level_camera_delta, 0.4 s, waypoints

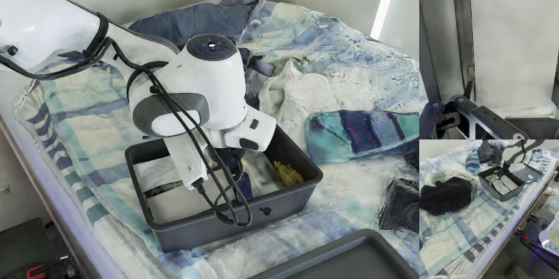R 47 560 538, 12 98 15, -36 -10 93, 88. Camera 672, 0 63 77, 100 0 0

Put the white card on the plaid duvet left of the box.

R496503497500500501499
